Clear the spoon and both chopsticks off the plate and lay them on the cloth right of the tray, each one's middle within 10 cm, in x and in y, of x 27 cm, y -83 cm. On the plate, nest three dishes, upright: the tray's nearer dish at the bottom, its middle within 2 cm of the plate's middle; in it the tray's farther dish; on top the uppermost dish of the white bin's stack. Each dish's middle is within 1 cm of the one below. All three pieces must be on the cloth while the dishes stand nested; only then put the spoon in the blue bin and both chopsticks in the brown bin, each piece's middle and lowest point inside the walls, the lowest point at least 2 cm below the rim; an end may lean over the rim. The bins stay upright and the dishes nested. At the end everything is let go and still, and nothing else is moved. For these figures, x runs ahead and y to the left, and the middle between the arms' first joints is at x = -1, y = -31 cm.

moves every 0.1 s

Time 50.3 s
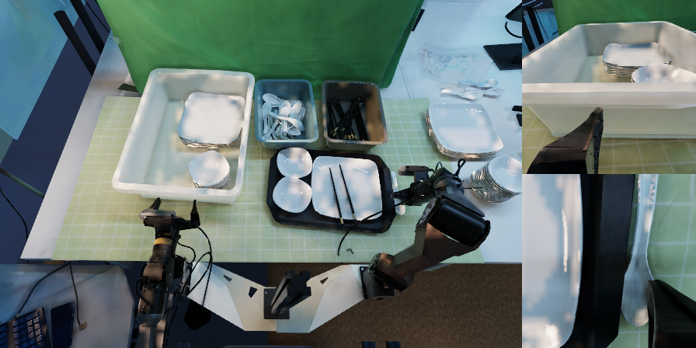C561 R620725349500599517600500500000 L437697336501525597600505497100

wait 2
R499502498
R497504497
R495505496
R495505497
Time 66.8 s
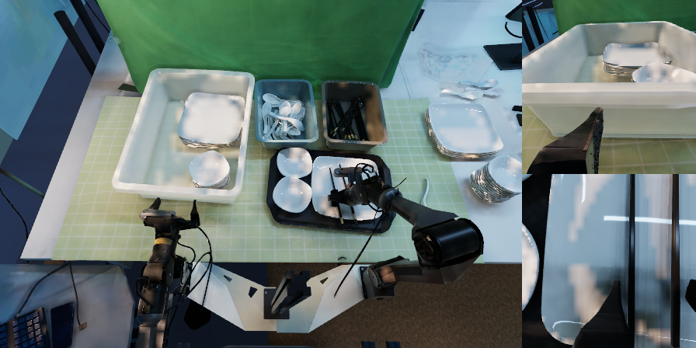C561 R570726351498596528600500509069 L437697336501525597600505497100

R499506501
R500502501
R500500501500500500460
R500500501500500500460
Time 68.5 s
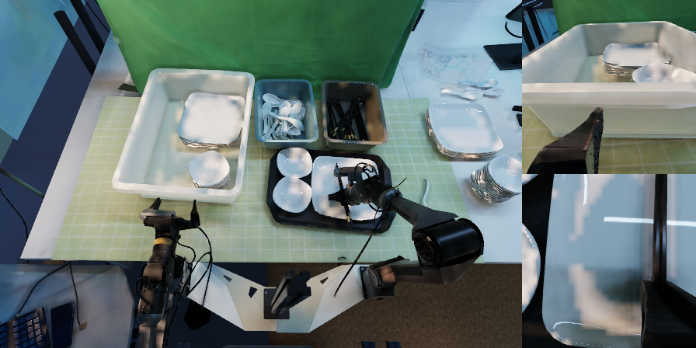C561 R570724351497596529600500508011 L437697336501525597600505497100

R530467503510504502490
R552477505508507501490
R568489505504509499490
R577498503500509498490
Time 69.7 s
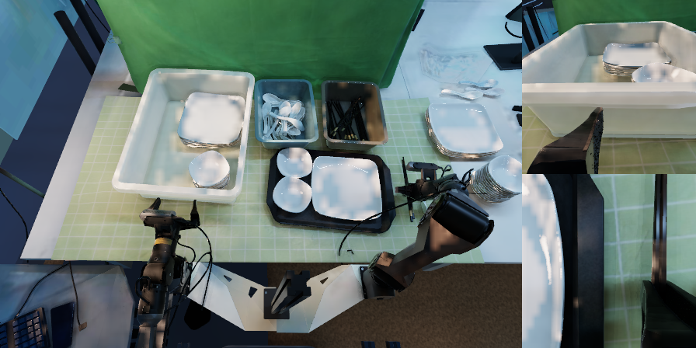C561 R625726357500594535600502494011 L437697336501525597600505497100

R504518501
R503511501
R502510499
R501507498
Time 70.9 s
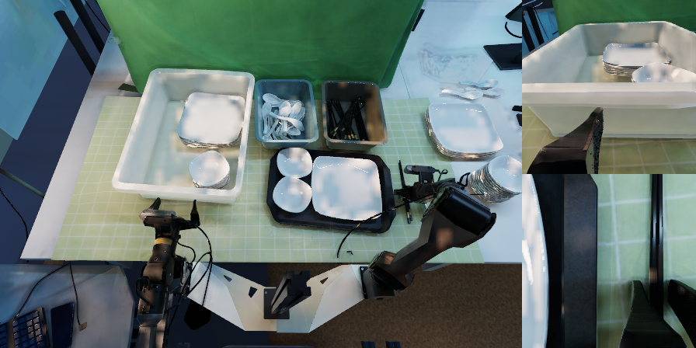C561 R626731358500593536600502494030 L437697336501525597600505497100

hold
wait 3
R500491499 L502490499502501501500
R500482499 L503481499504503502500
R507467497503507499514 L513466497506509505500
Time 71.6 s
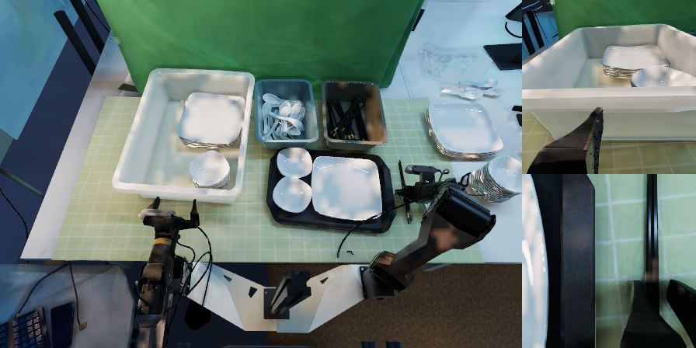C561 R627728357502593536600501493033 L438694335503523597600507496100

R514456497506514497514 L522455495507515506500
R529460493506523498528 L538464492502525508492
R540469488505529500522 L549477491495533510492
R538480488503524501516 L556494490488536515487
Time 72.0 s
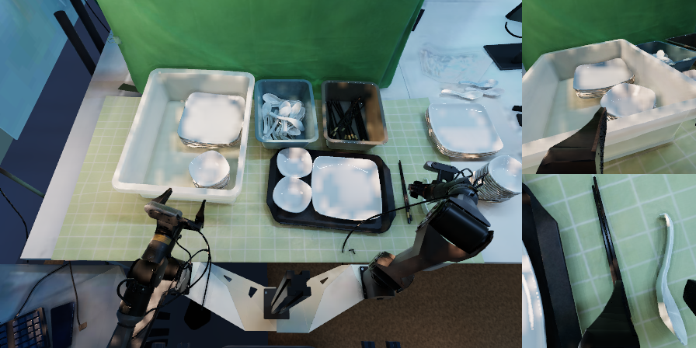C561 R634719354511592539596500472064 L448683333525521595595514472093

R530486491502518501506 L556501490485536519491
R516490497501509500500 L557504490485535523486
R507493500501504500500 L559505490487534526490
R502495502 L557507490490530529484
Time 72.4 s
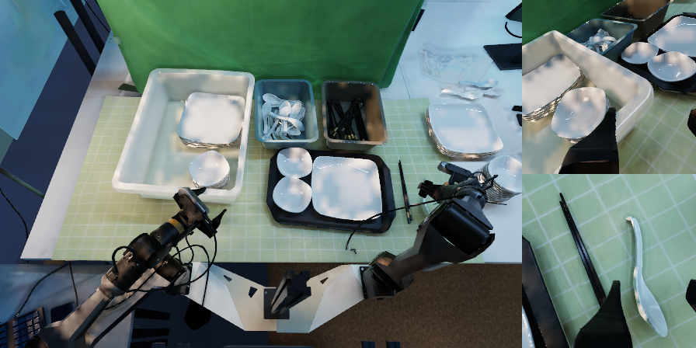C561 R641717351517591538590501457069 L470684330555549568565527429072

R501495503 L541505493496519522488
R501495503 L542504496499516524494
R501495503 L551508500503516529486
R501495502 L564514499504519535487
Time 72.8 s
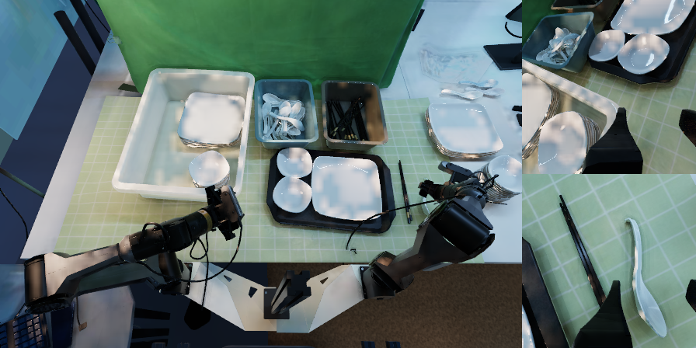C561 R641716352517591538590501456069 L486686328551567554535542416054

R500497502 L569524501509516538481
R500498501 L569530504514512538487
L565537508517508535485
L562541511519505532491
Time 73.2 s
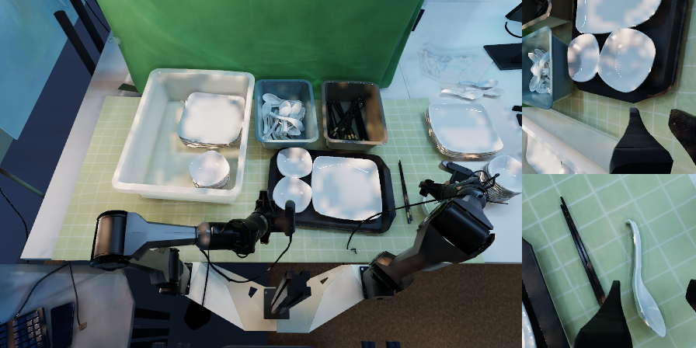C561 R642716352517591538590501457069 L510699329527577558499560420033

L547540510516503524500
L533538508513501518500
L519530505508500510500
L512522503505499504500
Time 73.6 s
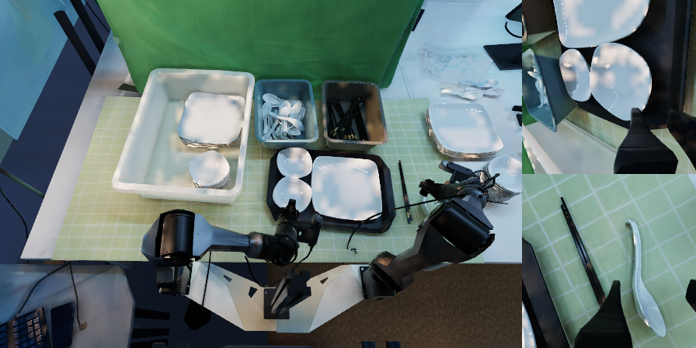C561 R642716352517591538590501457069 L521712331514574566483567428031

L506511502
L504503501
L503499500
L502499499
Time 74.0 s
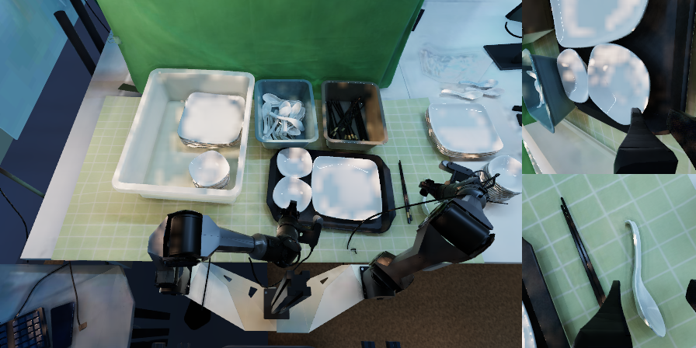C561 R642716352517591538590501457069 L522714332513573567483568429031

L502499499
L503499499
L502499500
hold
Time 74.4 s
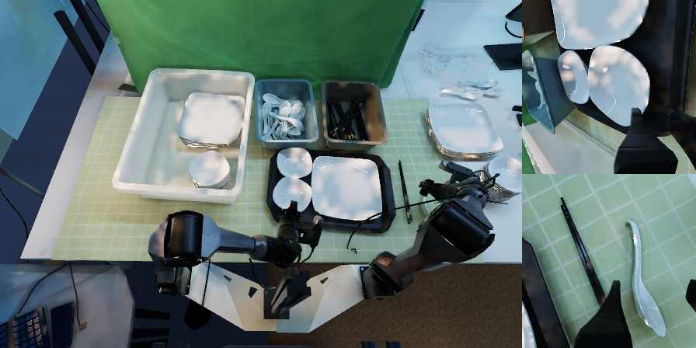C561 R642716352517591538590501457069 L522714331513573567483569429031

hold
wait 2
L504508505
L509517509500501501500
L511522514
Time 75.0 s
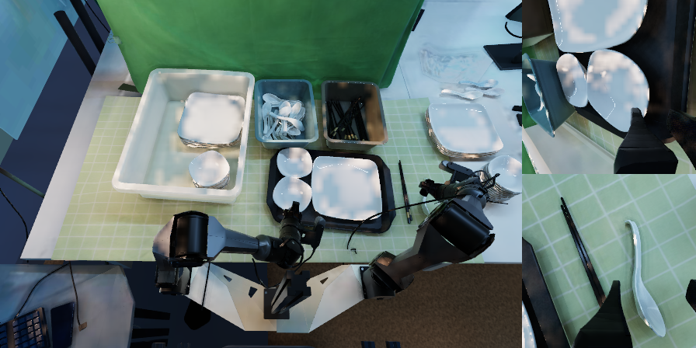C561 R642716352517591538590501457069 L524717332513572568482569430031

L511524517
L509521518
L506518517
L504511511
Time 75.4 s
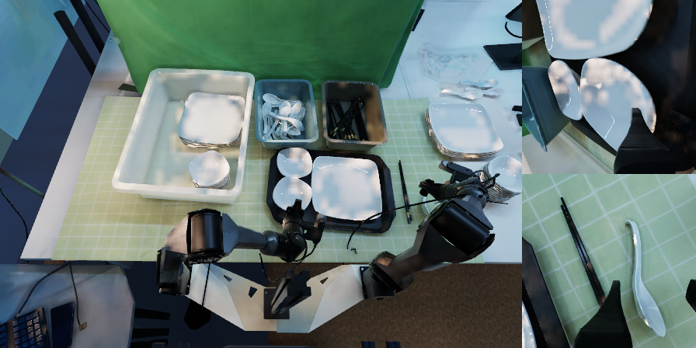C561 R642716352517591538590501457069 L526724337513573568481569430031

L502505506
L501501503499500499469
L501500502499500499469
L500501502499500499484
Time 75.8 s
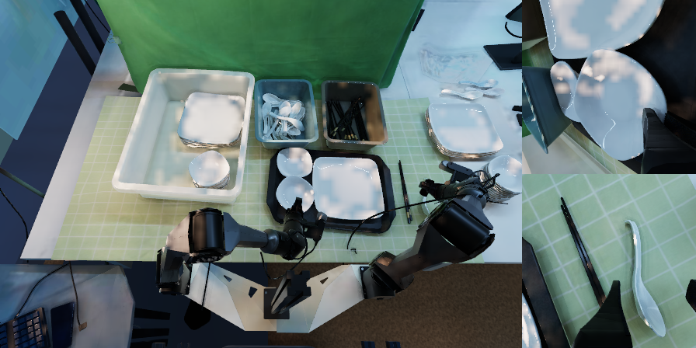C561 R642716352517591538590501457069 L527724339514572568482570430007

L499504500498500500494
L499504500498500500494
L499504500498500501494
L499503500
L498503500
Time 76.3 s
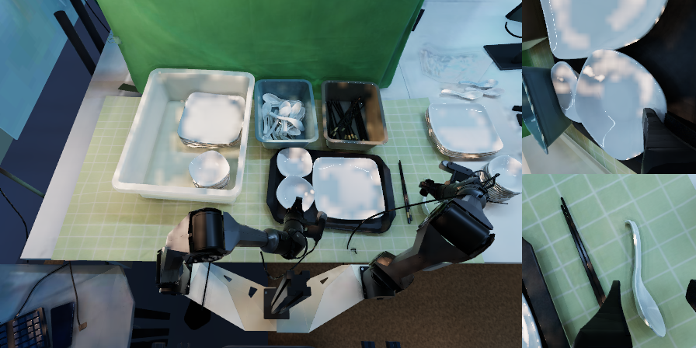C561 R642716352517591538590501457069 L527724339514572568482569430007

L498503499
L498503499
L499503499
L499503499
L499503499
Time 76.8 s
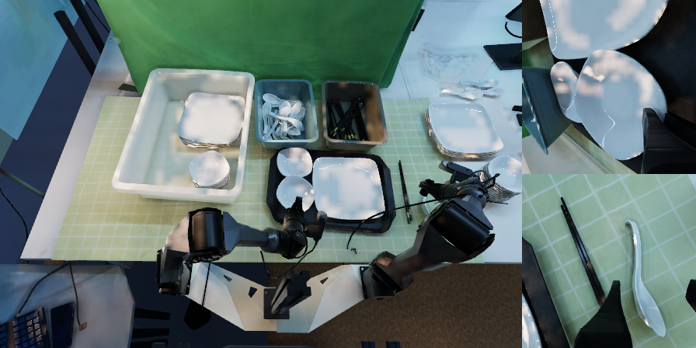C561 R642716352517591538590501457069 L527724339514572568482569430006

L498503499
L499492499
L499482499499500500494
L502464500497503496494
L507447501496506492494
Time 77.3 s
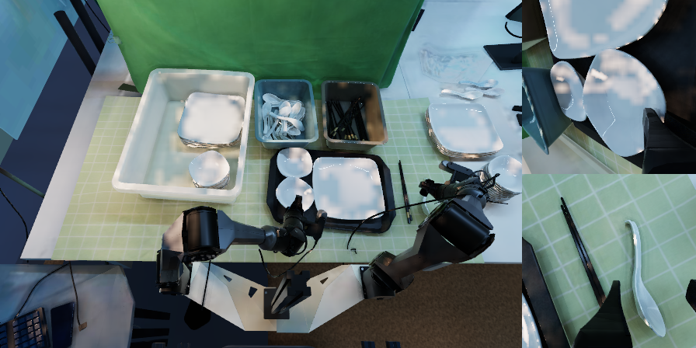C561 R642716352517591538590501457069 L527720339515575564481566427005

L527449508495511491495
L544457515494514491496
L561471520495519492496
L570481522496523493496
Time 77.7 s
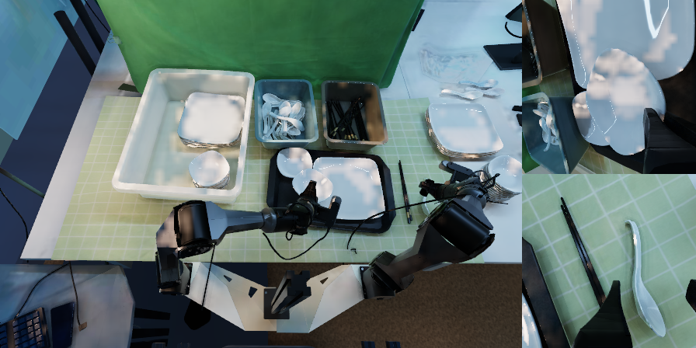C561 R642716352517591538590501457069 L541709344531578554476561425005

L570493521499524495496
L567498520501522495496
L549503513502515496496
L534505507502509497496
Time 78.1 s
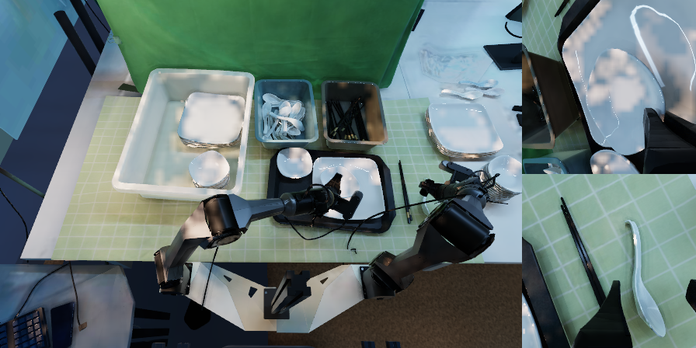C561 R642716352517591538590501457069 L560714350544579544461560430005

L518500502502504497496
L510493501502502497496
L507487501502501497496
L505485501502500497496
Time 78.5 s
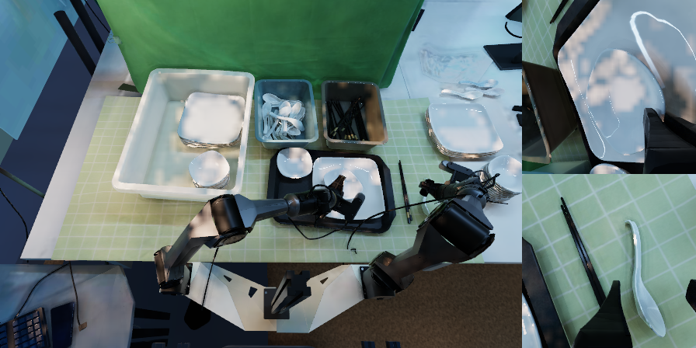C561 R642716352517591538590501457069 L562717350545579543460560431005

L505486501502500497496
L505486501502500497496
L504488501
L502490501
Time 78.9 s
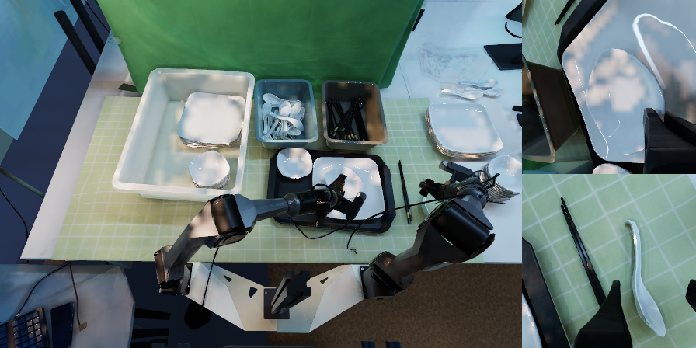C561 R642716352517591538590501457069 L563715350546578543461561431005

L501492500
L501494500
L500497500
hold
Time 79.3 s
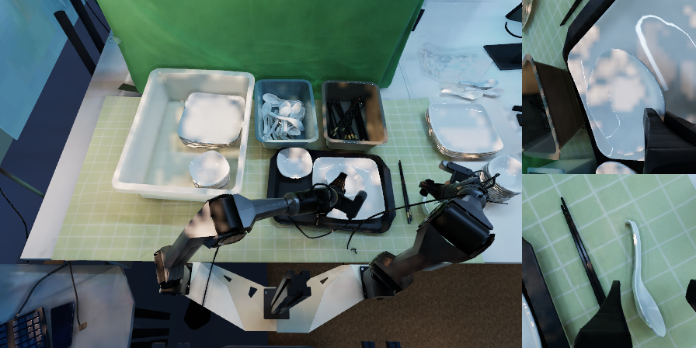C561 R642716352517591538590501457069 L563713351547577544462562432005

hold
hold
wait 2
L505505497503500498496
L510509494507500496496
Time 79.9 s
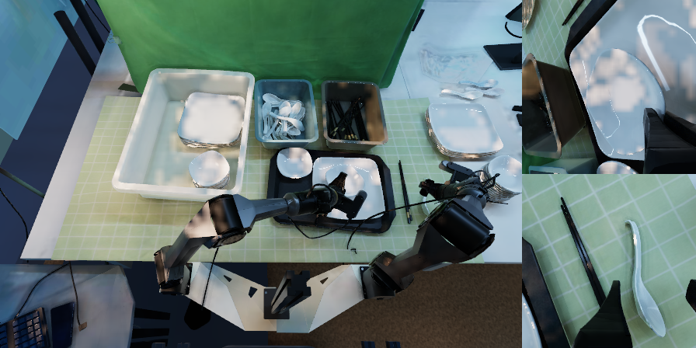C561 R642716352517591538590501457069 L564713351547575546463564433005

L512514492508501495496
L512519492507502495496
L507522494504502497496
L503522496
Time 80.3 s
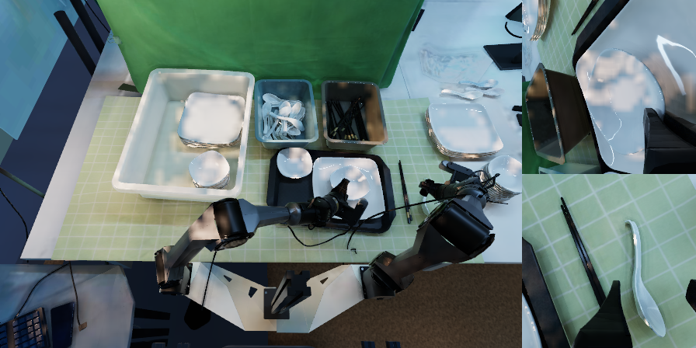C561 R642716352517591538590501457069 L567716349553568551466572439005

L501517498
L500512498
L499509498500500502514
L499509498500500502509
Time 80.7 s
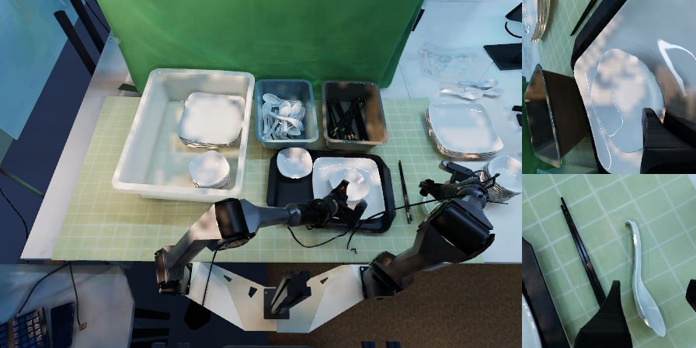C561 R642716352517591538590501457069 L567718349554567551467572440011

L499509498500500502505
L498509498
L498509498
L498507499
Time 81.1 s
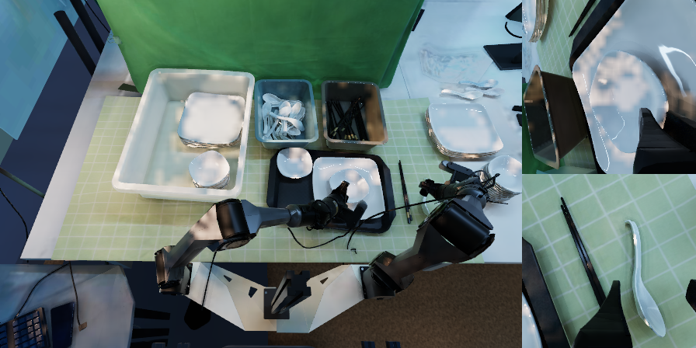C561 R642716352517591538590501457069 L567719349553567551466572440014

L498505500
L498503500
L499501501
hold
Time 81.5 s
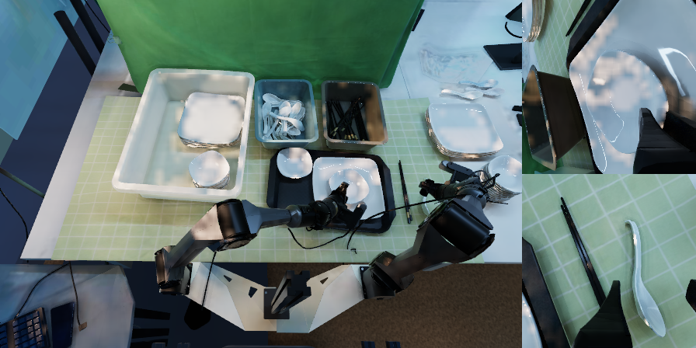C561 R642716352517591538590501457069 L567720348553568551466572439014

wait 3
L495492496
L490484492
L481477492500496501500
L476472496500492501500
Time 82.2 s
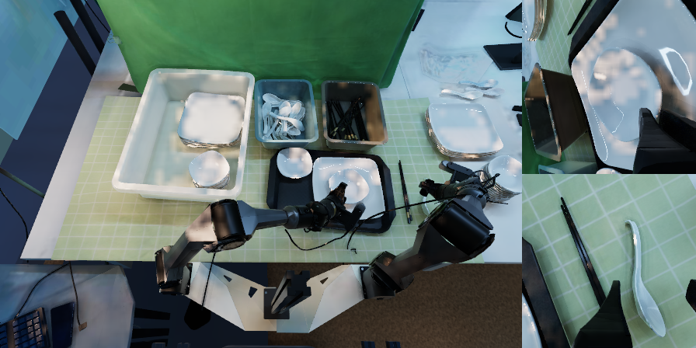C561 R642716352517591538590501457069 L564716347551568552466572440014

L461479510500482503507
L448487522499474506507
L434495533498464508510
L425498539498457509507
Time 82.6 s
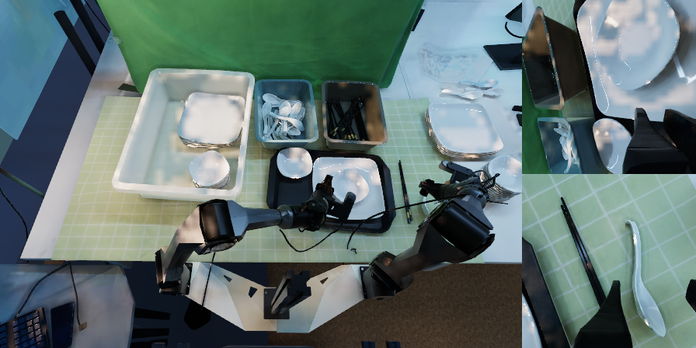C561 R642716352517591538590501457069 L549712353530571564478570432024

L429502537498460509507
L437503532499466508500
L456507521499478505500
L469512513499487503500
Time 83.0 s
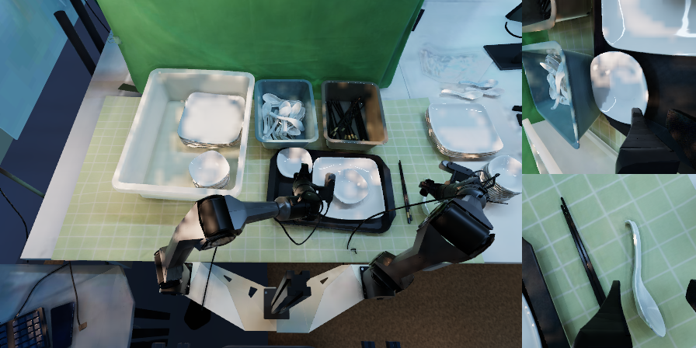C561 R642716352517591538590501457069 L530712362501572569497569428029

L482511506499493501500
L489508503499496501500
L495503503
L496502503
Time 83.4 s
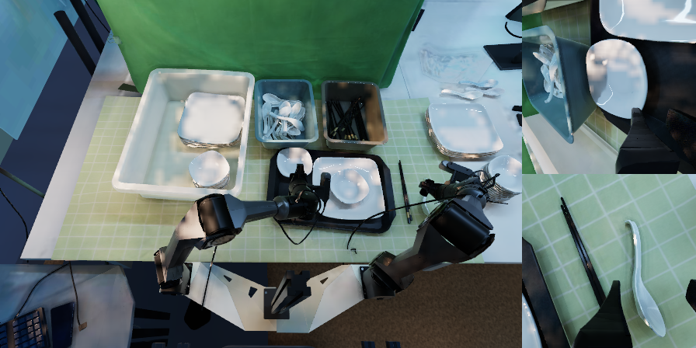C561 R642716352517591538590501457069 L528714362498573568499568427029

L496502503
L496501503
L497501502
L498501501
L498501500
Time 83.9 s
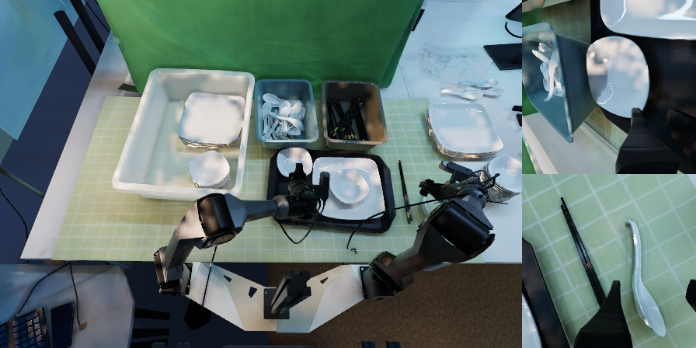C561 R642716352517591538590501457069 L527714363497573568499568427029

hold
hold
L503508506500501500500
L507516512
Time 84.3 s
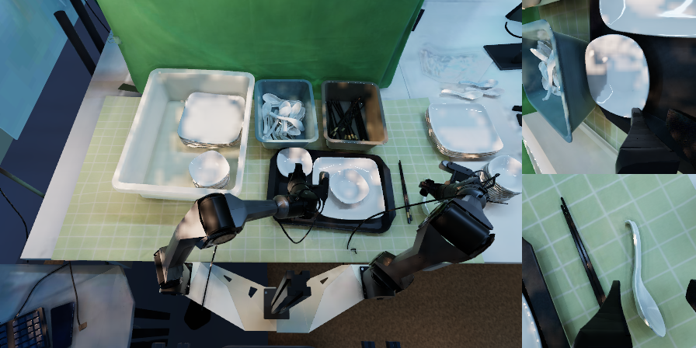C561 R642716352517591538590501457069 L526716364496573568499568427029

L509521516501502499500
L512520519501503498500
L512516518501503497500
L510513518501503497500
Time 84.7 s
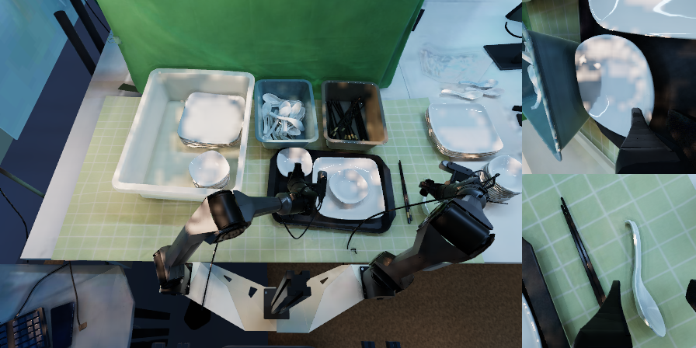C561 R642716352517591538590501457069 L527724369495573568498568426029

L509507512501503498500
L508501506501502498500
L508497502501502498470
L508497501501502498470
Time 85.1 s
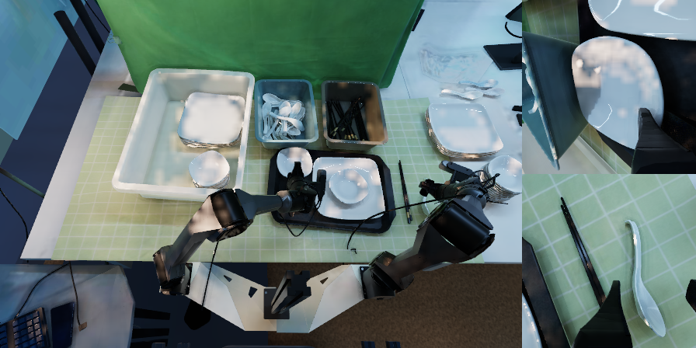C561 R642716352517591538590501457069 L528725372496573569498569427010

L508497501501502498485
L505502499
L505503498
L505503498
L504502499
L503502499
L503502499
L503502499
L502502499
L502502498
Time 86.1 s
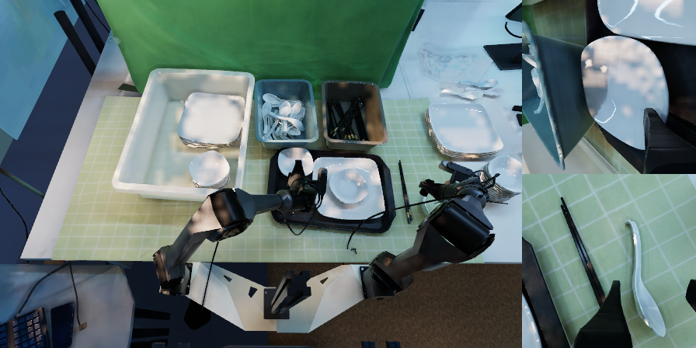C561 R642716352517591538590501457069 L528724372497572569499569428004

L502502499
L501502499
L501501499
L501501499
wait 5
L499491495
L499481490500501500496
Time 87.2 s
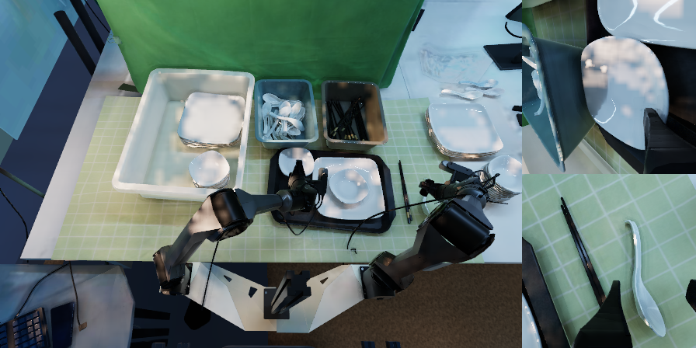C561 R642716352517591538590501457069 L529724372498572569498569428004

L504464481501505499496
L507447474502509498496
L526445472503514498496
L542451473505517498496
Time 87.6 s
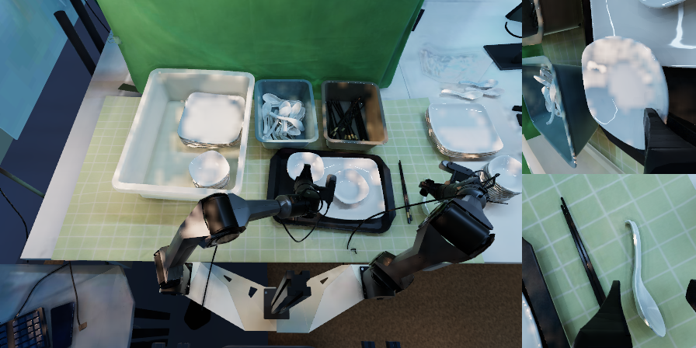C561 R642716352517591538590501457069 L534717363506574567491567427004

L555465474505517500496
L561474474505517501496
L560483477505515501496
L556487479505513500496
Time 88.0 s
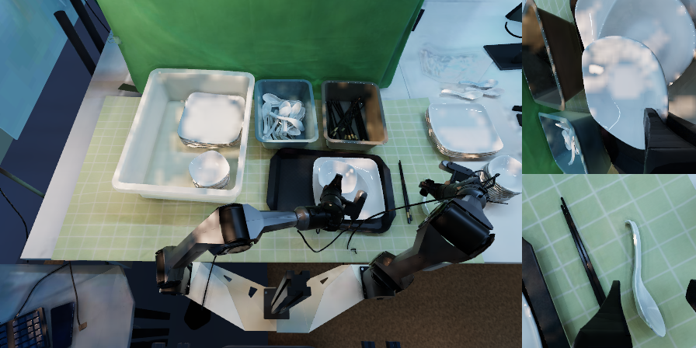C561 R642716352517591538590501457069 L559712352524572565473570433004

L540491488504507500496
L526494496503503500496
L509491503503499500496
L499486507503497499496
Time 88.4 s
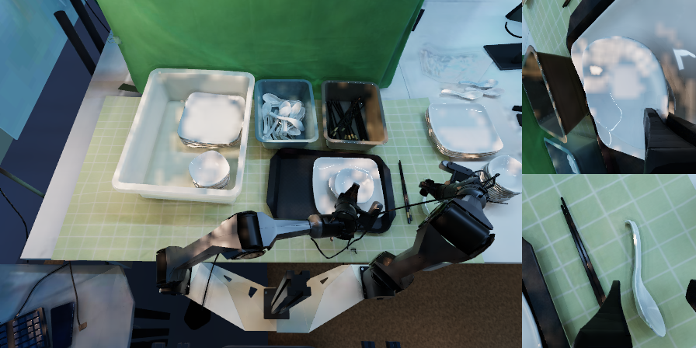C561 R642716352517591538590501457069 L569716348529572564467570436004

L495482508503496499496
L495480507503496498496
L495480507503496498496
L494480507503496499496
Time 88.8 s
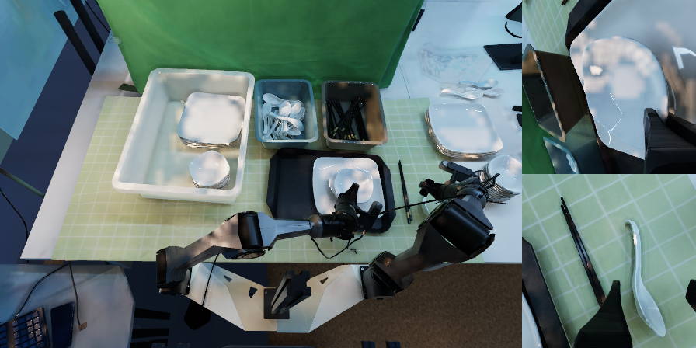C561 R642716352517591538590501457069 L569716348528572564467570436004

L496481507502497498496
L497484505502498498496
L499489504
L499495503
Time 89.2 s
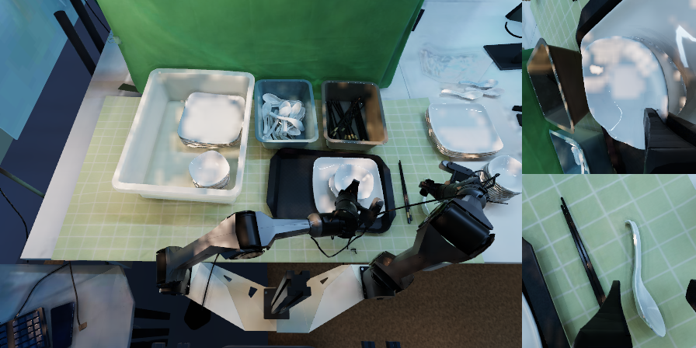C561 R642716352517591538590501457069 L568712349528570566470572437004

hold
hold
hold
L499507502
L499513503501501500496
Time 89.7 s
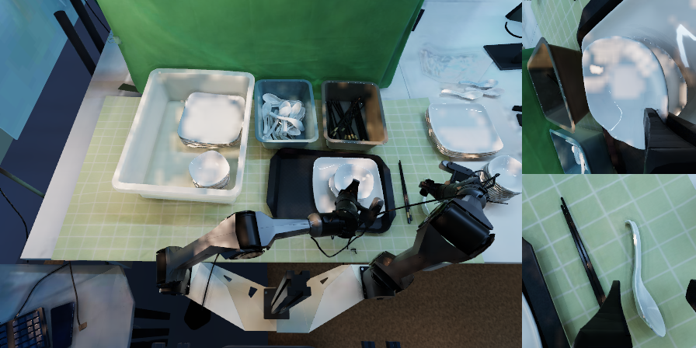C561 R642716352517591538590501457069 L568712349527570567470572437004

L499518503
L499520502502502500496
L501519501
L502520500
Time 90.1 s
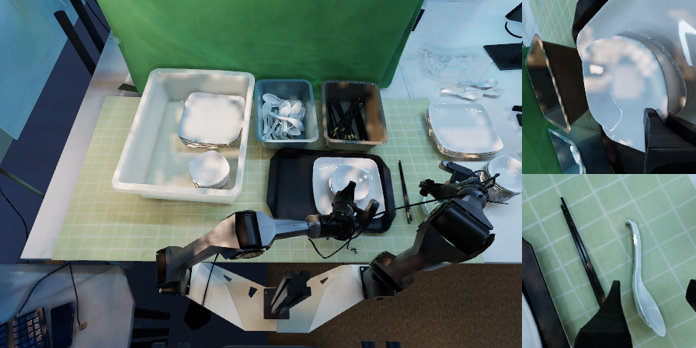C561 R642716352517591538590501457069 L567715350527568568470573439004

L502515500
L502513499
L501511499499501501514
L501510499499501501509
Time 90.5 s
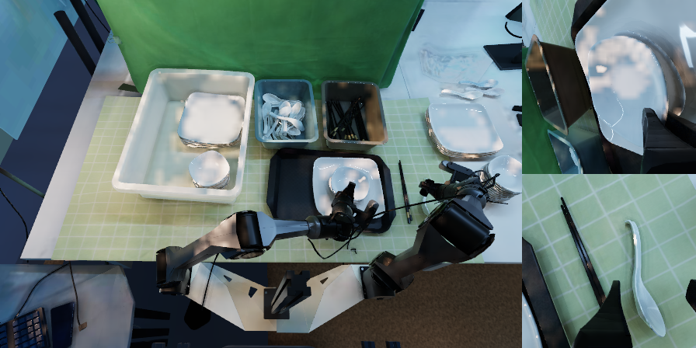C561 R642716352517591538590501457069 L567717350528567568471574439010

L501510499499501501505
L501510499
L501509499
L500506500
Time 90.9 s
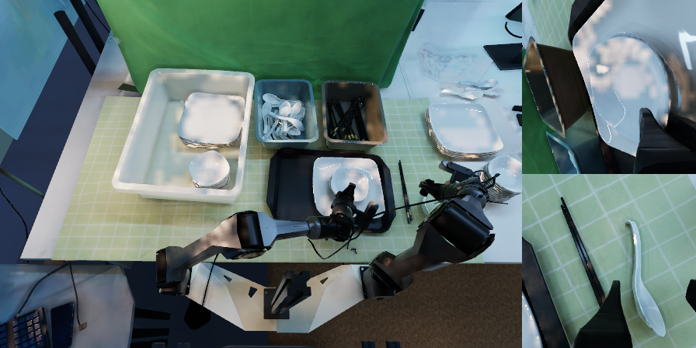C561 R642716352517591538590501457069 L568718350528568568470573439013

L499504500
L499504500
L499503500
L499503500
L499503500
L499503500
L499502500
L499502500
L499502499
L499502499
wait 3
L497494494
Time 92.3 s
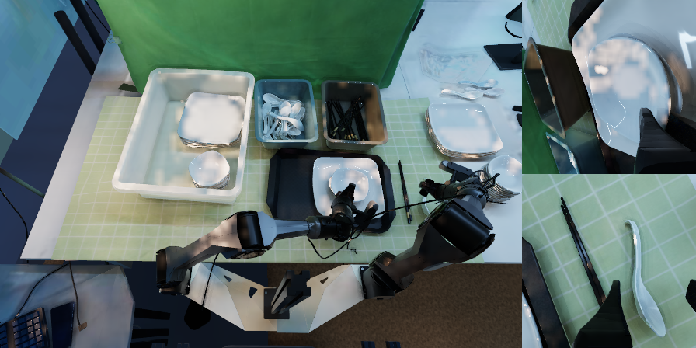C561 R642716352517591538590501457069 L568719350528568568470573439013

L494487489
L488471487
L484456486499499498500
L470439491494494493500
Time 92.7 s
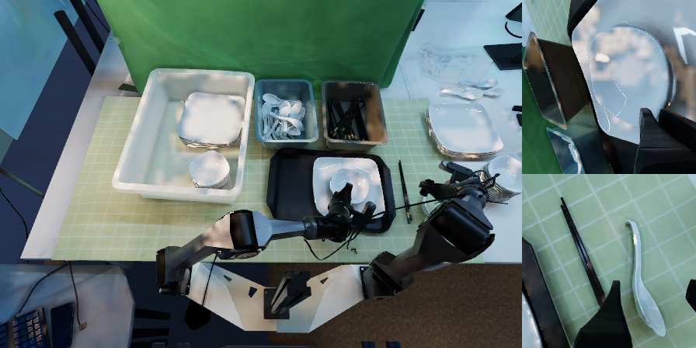C561 R642716352517591538590501457069 L563713348527569567469572437013

L458428498489488488500
L441436506484482487509
L428448513480477488509
L420462517477474488511
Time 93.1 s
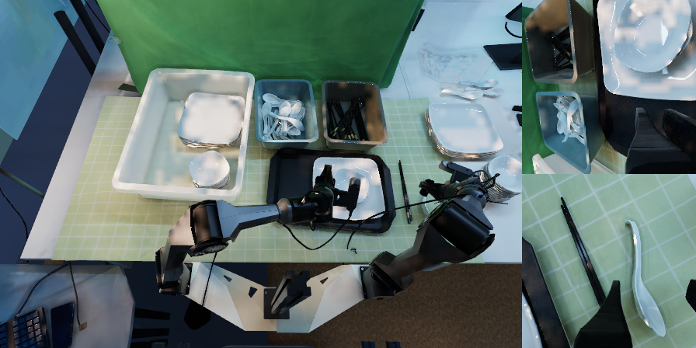C561 R642716352517591538590501457069 L545694350524577559493562422022

L417469516475472487507
L418472514474470484510
L420474512473468482507
L422476510474467481510
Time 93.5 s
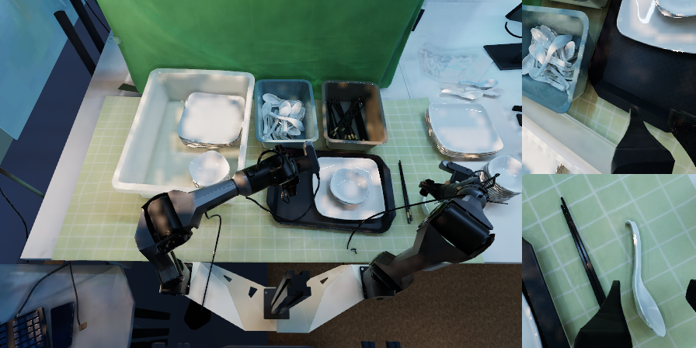C561 R642716352517591538590501457069 L520687356519588545528539412033

L424479508475467480507
L428482505477467479509
L430484504479466479506
L433486502481466478508
